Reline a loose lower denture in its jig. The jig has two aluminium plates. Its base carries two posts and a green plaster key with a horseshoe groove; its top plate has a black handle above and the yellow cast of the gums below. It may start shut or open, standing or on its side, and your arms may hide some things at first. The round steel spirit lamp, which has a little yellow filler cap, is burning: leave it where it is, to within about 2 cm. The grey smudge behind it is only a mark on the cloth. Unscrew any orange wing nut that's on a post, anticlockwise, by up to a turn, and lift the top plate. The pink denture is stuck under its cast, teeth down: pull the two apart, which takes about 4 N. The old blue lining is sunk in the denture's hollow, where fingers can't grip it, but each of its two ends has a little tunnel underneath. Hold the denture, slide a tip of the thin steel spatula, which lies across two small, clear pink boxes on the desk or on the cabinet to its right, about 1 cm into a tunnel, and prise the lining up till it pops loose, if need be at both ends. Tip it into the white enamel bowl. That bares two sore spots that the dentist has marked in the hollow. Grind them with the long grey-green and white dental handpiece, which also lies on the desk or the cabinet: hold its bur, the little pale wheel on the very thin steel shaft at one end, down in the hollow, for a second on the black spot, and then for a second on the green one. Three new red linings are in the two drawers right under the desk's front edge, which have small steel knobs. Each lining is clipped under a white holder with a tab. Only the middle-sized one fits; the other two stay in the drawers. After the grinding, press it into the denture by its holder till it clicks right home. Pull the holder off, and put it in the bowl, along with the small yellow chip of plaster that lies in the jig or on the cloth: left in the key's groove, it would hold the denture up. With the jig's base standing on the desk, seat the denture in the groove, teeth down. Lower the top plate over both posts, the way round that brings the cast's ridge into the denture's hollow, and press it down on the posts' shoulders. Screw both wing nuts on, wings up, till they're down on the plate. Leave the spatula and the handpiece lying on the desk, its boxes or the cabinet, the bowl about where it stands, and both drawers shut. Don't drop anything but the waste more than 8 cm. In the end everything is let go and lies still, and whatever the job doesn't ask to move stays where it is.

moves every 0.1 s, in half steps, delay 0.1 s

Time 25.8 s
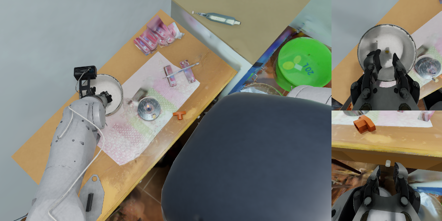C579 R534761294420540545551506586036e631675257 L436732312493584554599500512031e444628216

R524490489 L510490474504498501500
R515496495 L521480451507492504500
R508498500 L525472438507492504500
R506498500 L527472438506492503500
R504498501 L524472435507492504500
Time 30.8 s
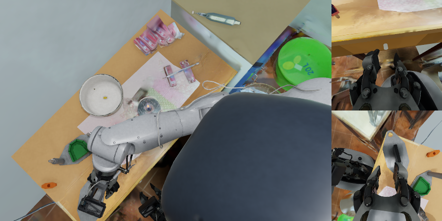C579 R441723222483574435406507532036e532687285 L476759225441538572577500564035e463681151

R472490477497484500500e448450506
R469490477499486499500e445444509 Le513500477
R477496492503488500500 Le513500477
R483494489501490501500 L498502496
R487494488500492500500
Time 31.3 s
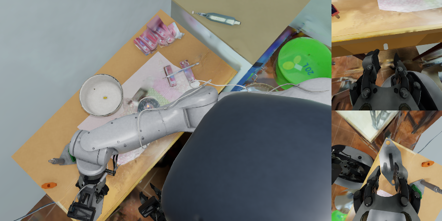C579 R434722218491573433403507522036e522677285 L476759225441538572577500564035e464681149

R487494488500492500500e470460505
R488496489500494500500e471456511
R489500500506494500500
R489500498503494500500 Le509500484
R490494490500494500500 Le511500483
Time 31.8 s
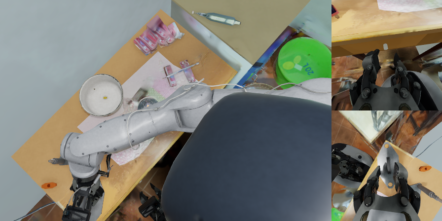C579 R431721216494573432402508516036e516669285 L476759225441537572577500563035e465681148

R493498493e482466502
R497498497e489476506
R500504506
hold
hold
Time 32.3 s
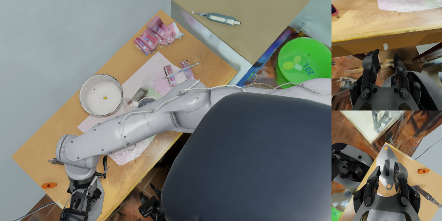C579 R430720214496573432401508514036e514665284 L476759225441537572577500564035e466681147

hold
hold
hold
hold
R499528501 L490508507
R499558501 L479516516
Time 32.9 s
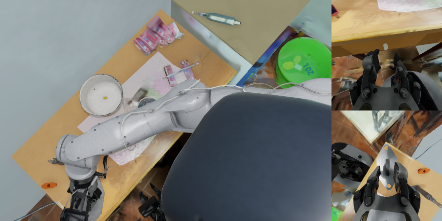C579 R430721215496573432401507514036e514665284 L476760225441538572577500564035e466681147

R504558498 L476516526
R507540495e491486486 L476514529
R505518494500496500464e490482496 L478512526
R502508504504496501464 L480510525
R500500500500498500478 L488506516501498499465
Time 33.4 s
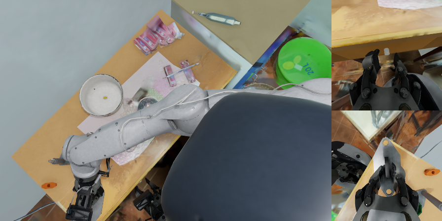C579 R430731215496573432401508514010e513664282 L471764231441538572577500563035e465682151

R501498496499500499491 L495500509501498499465
R501498496500500500491 L500500503500500500478
R501498496500500500491 L499500501500500500487
L499500501500500500487
L499500501500500500487
